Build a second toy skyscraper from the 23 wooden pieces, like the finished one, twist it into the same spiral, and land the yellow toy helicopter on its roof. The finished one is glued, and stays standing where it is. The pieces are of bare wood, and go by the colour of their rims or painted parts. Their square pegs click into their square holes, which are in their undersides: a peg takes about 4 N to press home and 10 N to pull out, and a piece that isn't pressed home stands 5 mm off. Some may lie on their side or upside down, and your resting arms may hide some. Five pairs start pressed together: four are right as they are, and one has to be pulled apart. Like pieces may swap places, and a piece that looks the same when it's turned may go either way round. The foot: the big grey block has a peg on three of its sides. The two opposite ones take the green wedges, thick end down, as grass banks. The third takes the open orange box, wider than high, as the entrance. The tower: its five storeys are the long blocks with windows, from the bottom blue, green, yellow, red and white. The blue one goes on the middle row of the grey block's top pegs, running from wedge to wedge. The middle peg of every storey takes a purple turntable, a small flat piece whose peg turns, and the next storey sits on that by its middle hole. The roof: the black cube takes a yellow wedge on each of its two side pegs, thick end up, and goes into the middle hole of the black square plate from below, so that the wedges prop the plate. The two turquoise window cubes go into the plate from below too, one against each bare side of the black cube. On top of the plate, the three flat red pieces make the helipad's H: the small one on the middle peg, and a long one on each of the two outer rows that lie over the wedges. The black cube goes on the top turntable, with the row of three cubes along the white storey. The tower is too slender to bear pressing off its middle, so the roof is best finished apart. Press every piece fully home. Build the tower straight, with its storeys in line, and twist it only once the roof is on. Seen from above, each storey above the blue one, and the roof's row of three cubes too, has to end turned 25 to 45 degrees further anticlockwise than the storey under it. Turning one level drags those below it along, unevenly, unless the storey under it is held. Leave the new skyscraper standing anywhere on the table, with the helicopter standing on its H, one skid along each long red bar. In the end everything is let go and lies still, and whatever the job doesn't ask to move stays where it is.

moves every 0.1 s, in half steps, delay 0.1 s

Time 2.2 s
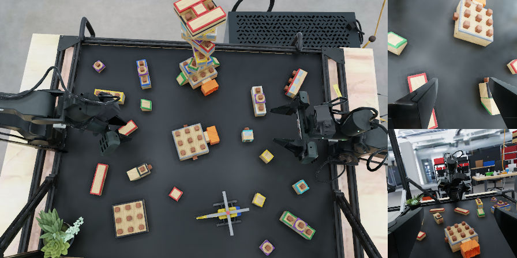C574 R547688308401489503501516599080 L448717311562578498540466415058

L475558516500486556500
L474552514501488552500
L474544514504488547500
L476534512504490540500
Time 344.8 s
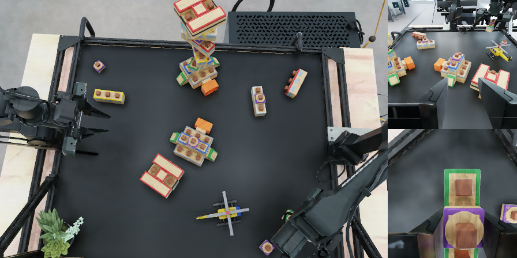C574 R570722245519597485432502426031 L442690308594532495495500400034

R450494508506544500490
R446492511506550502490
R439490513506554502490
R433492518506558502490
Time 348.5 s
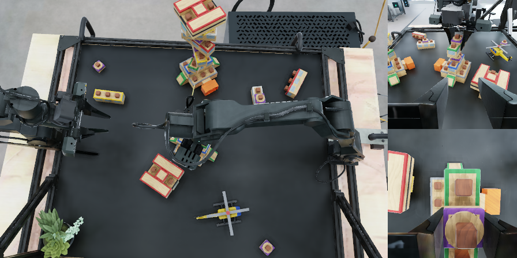C574 R496712306476597511544500590031 L442690308594533495495500400034

R500510500
R500510500
R500510500
R500506500
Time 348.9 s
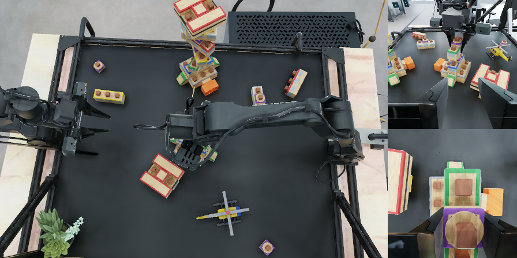C574 R496714305476597511544500590031 L442690308594533495495500400034

R500506500
R500504500
R498504499
R500506500
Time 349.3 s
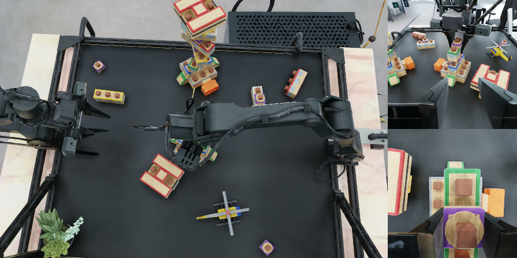C574 R496715305476597511544500590031 L442690308594533495495500400034

R501506502
R500506500
R498506499
R500506500
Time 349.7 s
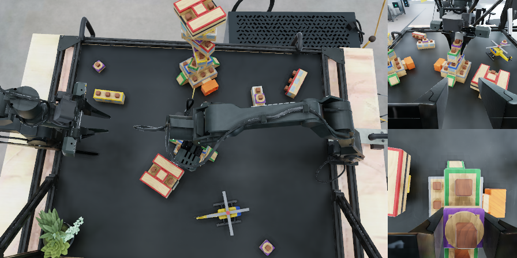C574 R496716305476597511544500590031 L442690308594533495495500400034

hold
hold
hold
hold
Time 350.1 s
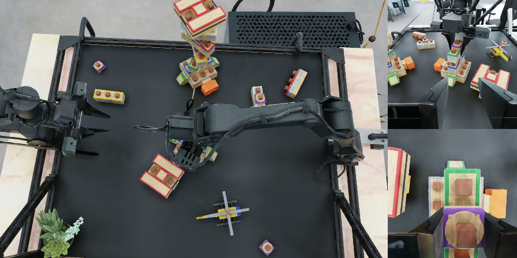C574 R496717305476596511544500590031 L442690308594533495495500400034

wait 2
R500504500
R500508500
R500508500
R501508498
R500506500
R500506500
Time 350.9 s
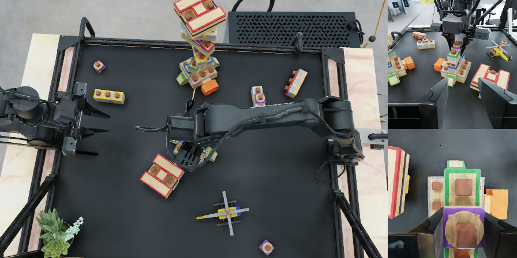C574 R496718305476596511544500590031 L442690308594533495495500400034

hold
R500500500
R500496500
R498496499
hold
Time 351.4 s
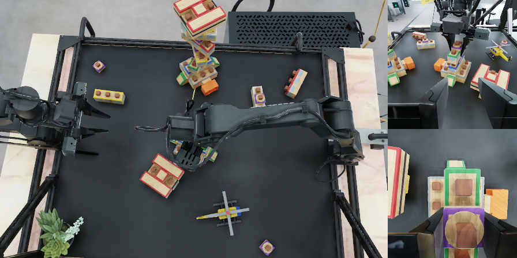C574 R496718305476596511544500590031 L442690308594533495495500400034

hold
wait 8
R502500501500500500527
R500498500500500500527
R502500501500500500524
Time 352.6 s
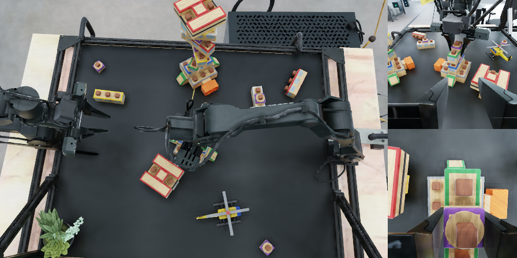C574 R496718305476596511544500590043 L442690308594533495495500400034

R500498500500500500505
hold
hold
hold
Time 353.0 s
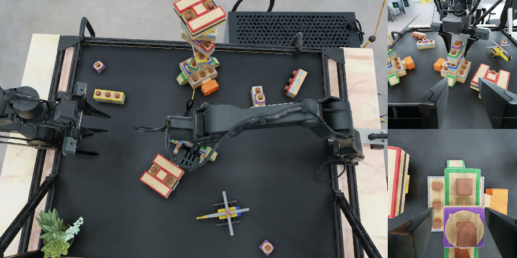C574 R496718305476597511544500590057 L442690308594533495495500400034

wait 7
R502488499
R507476498
R507472496
R507470498
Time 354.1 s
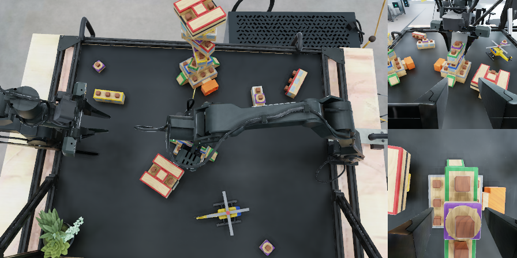C574 R497715305477597511544500590057 L442690308594533495495500400034

R507470496
R507470498
R507470498
R507470498
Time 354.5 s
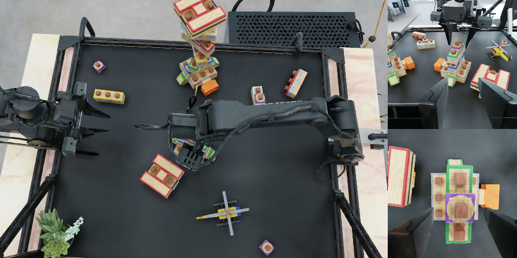C574 R498710304477597511544500590057 L442690308594533495495500400034

R507470496
R507470496
R505482497
R502492501
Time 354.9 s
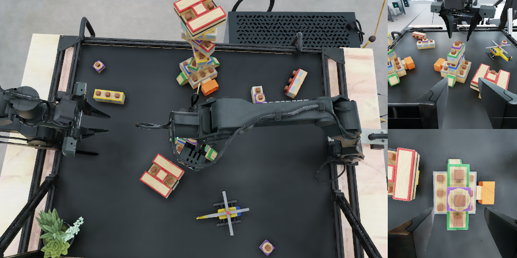C574 R500704304477597511544500590057 L442690308594533495495500400034

hold
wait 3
R500496500
R504490501499498504500
R512480501500496508500
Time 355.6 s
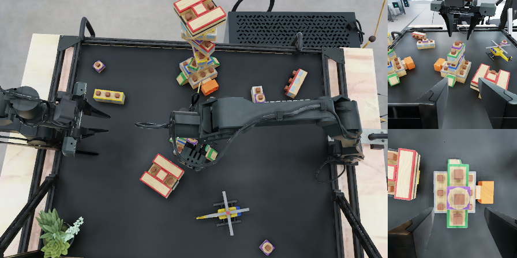C574 R500703304476596511544500590057 L442690308594533495495500400034

R522470502499496510500
R529462501501494513500
R537454501500492516500
R545452503501492519500
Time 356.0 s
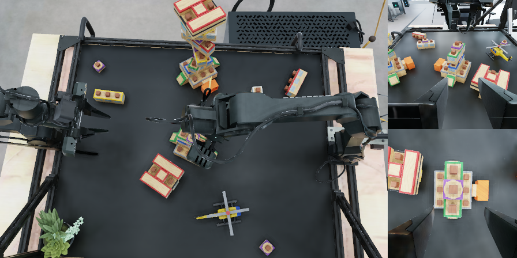C574 R504697304468594510541504591057 L442690308594533495495500400034

R551450501502490523500
R558452501502490525500
R565458503502490525500
R570462502504490526500
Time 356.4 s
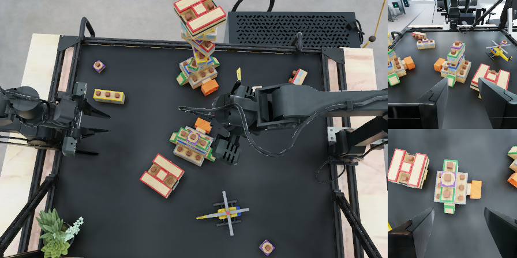C574 R515687305453588509534509594057 L442690308594533495495500400034

R572470500505488528500
R574478501507488529500
R574488501507488529500
R572496500507490529500
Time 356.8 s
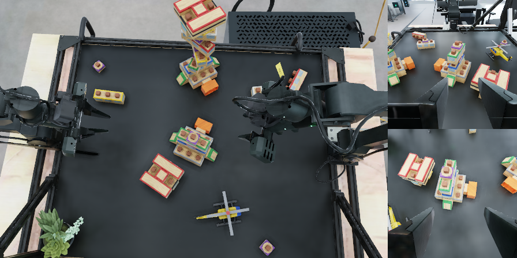C574 R529681305436576507524512596057 L442690308594533495495500400034

R568504499509490529500
R563510498509490529500
R554516498509492529500
R548524500509492527500
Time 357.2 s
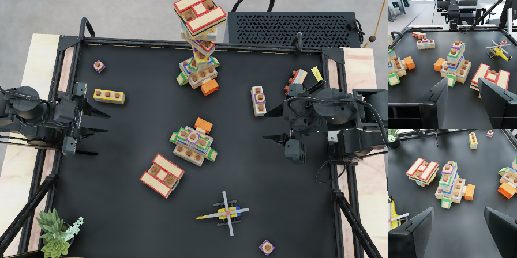C574 R542682305421561506515510598057 L442690308594533495495500400034

R540526498510492525500
R533528498510494523500
R528528497509496521500
R521528499508496519500
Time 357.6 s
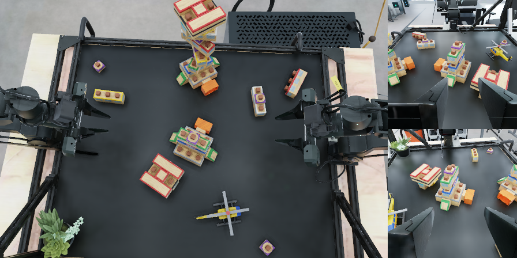C574 R550687305411546505509506599057 L442690308594533495495500400034

R515522500508496517500
R509518498507496512500
R505514497504498509500
R504508501
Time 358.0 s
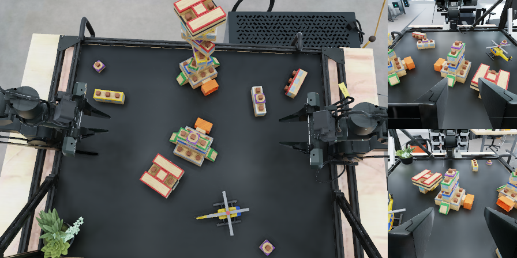C574 R553690304406534505506502600057 L442690308594533495495500400034

hold
hold
hold
hold
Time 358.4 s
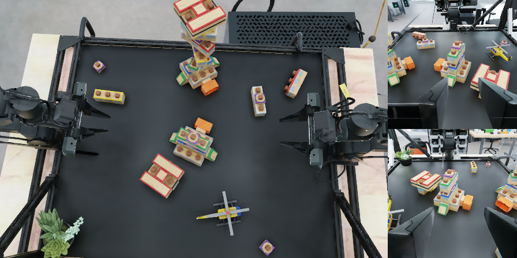C574 R553691305406533505506502600057 L442690308594533495495500400034

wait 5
L503504503499498502500
L506508516502492507500
L509514536505486514500
L513522555505478520500
L512528571506472526500
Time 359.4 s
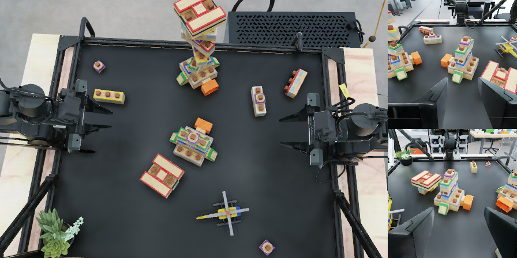C574 R553691305406533505506502600057 L443692313592539503502501400034

L509536585505468530500
L503542600502464533500
L492550610497462536500
L480554617492462537500
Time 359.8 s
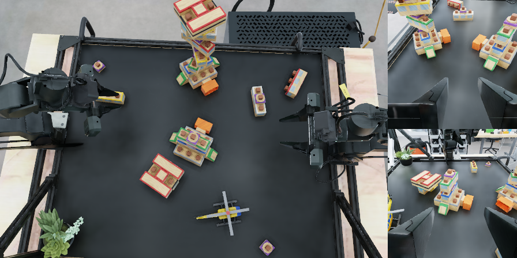C574 R553691305406533505506502600057 L444700331578557524525506403034

L467560620488462538500
L453564618484460537500
L440564612481460532500
L428564601478464529500
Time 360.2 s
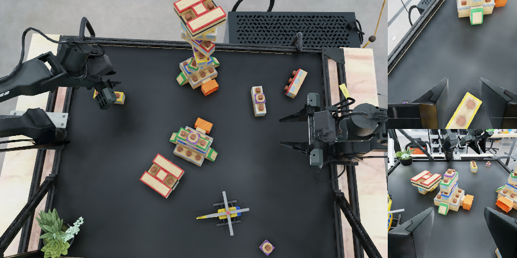C574 R553691305406533505506502600057 L437713355551578535549507413034

L423564588475466525500
L423558573477470519500
L427554558480474513500
L438546542481478510500
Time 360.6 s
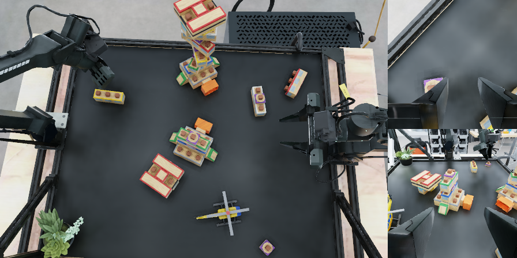C574 R553691305406533505506502600057 L422726372530590531567503426034

L454534527486484507500
L471518515491492504500
L488508505
hold
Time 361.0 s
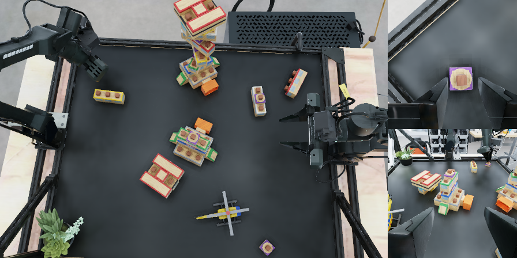C574 R553691305406533505506502600057 L413731377523594525574500432034

hold
hold
hold
L499506502500496500523
L501510502501496498523
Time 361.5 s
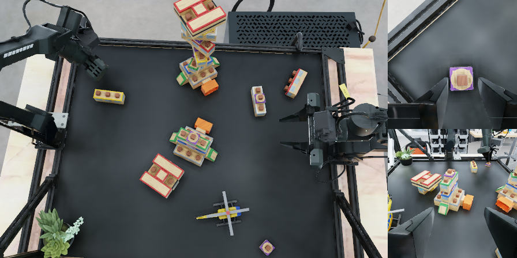C574 R553691305406533505506502600057 L413732377523594525573500432038

L500510500500496500515
L500510500
L501510498
L499512498
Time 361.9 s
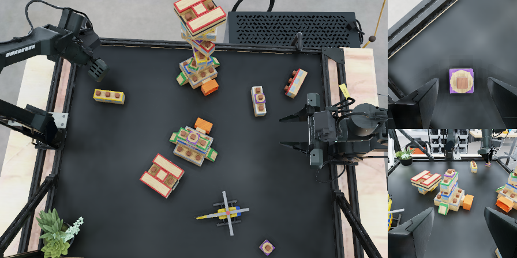C574 R553691305406533505506502600057 L414733377523594526575500433056

L499512498
L500512500
L500510500
L498510499
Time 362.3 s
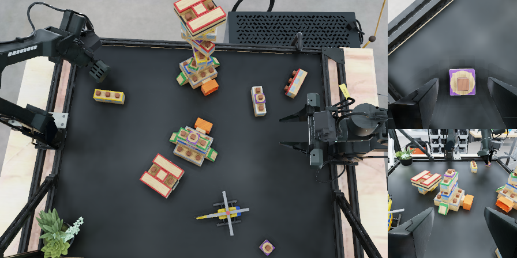C574 R553691305406533505506502600057 L414735377523594526575500434056

L499512498
L501512498
L501512498
L500510500
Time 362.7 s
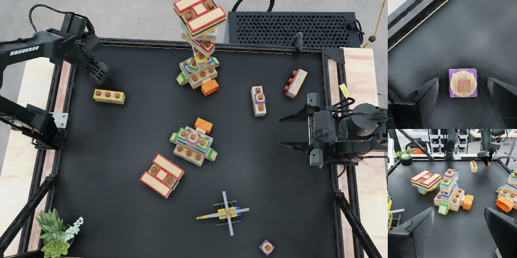C574 R553691305406533505506502600057 L414737377523594526575500434056

L498508499
L498504499
L499504498
hold
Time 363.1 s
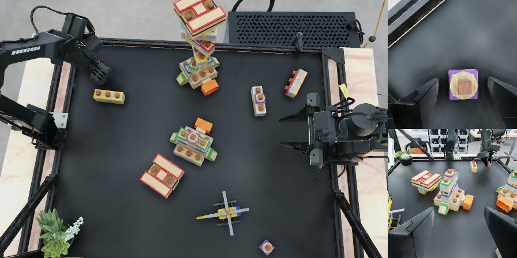C574 R553691305406533505506502600057 L414739377523594526575500434056

hold
hold
L500500500500502500460
L500500500500500500460
L500500500500500500460
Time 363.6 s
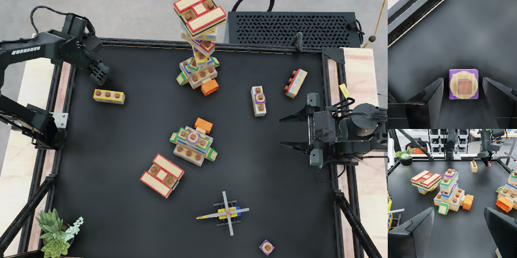C574 R553691305406533505506502600057 L413739377523594526575500434038

L500500500500500500470
L500500500500500500470
L501500498500500500470
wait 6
L500488500
L500476500
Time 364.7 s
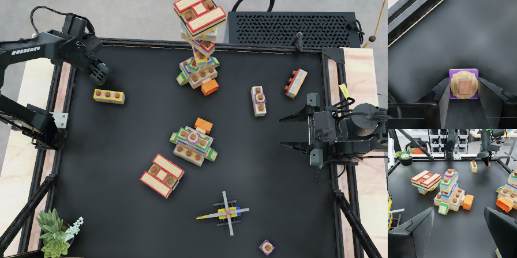C574 R553691305406533505506502600057 L413738377523594526575500434030

L499468502
L499468502
L500470500
L500470500
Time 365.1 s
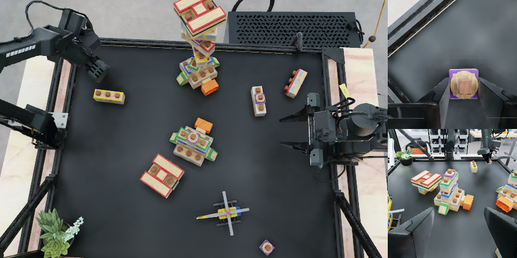C574 R553691305406533505506502600057 L413733377523594526575500434030

L500482500
L499492502
hold
hold
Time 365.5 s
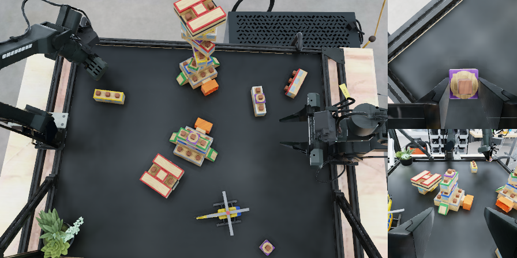C574 R553691305406533505506502600057 L413730377523594526575500434030

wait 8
L504500493500506500490
L517496475499524502490
L531494454499546504490
L538492433497564503490
L540492419497576503490
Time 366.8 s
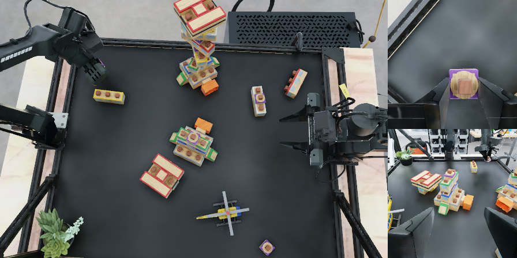C574 R553691305406533505506502600057 L417729371526594520559501419030

L540490411499582502490
L531490411500578500490
L523488421501570498490
L515492436499556498490
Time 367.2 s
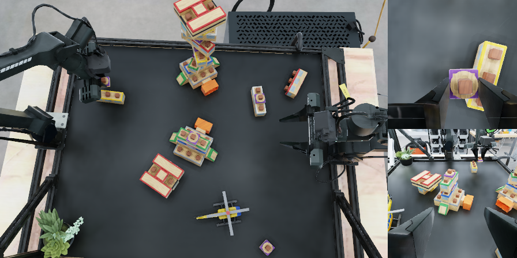C574 R553691305406533505506502600057 L424726354533595503509500400030

L509496459499536498490
L504498485501514498490
L499500496
hold
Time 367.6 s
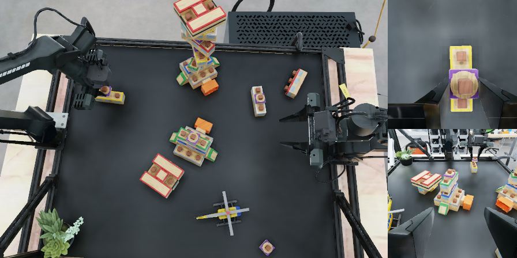C574 R553691305406533505506502600057 L426725347534594495487500401030

hold
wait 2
L500506500
L500510500
L498512499
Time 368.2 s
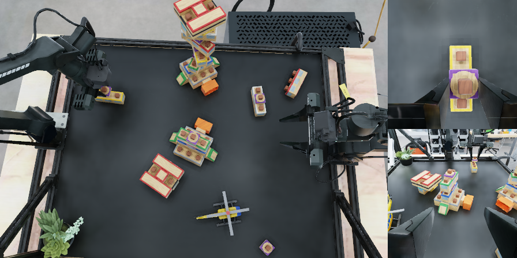C574 R553691305406533505506502600057 L426725347534594496487500401030

L498510499
L498510499
L499512498
L500508500
